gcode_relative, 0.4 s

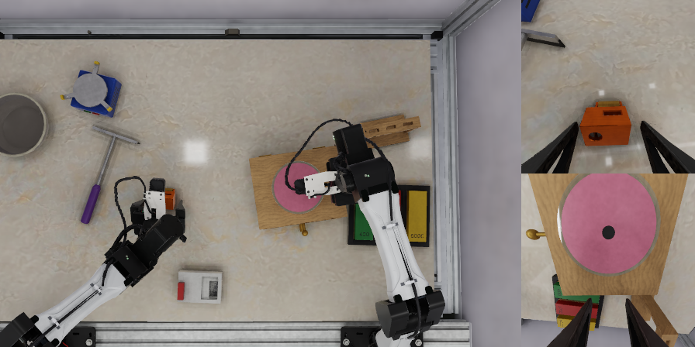R 387 -275 127, -2 10 -99, 99 14 -1, 44. L 339 132 31, 60 -6 -79, -10 -100 0, 80. Camera 355 -94 1230, 5 -1 -100, 0 -100 1

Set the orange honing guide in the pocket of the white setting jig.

T1 G91 G1 X0.2 Y0.9 Z-0.3 A0.0 B0.2 C0.2 S43.5
T2 G91 G1 X0.0 Y0.0 Z0.0 A0.0 B0.0 C0.0 S79.2
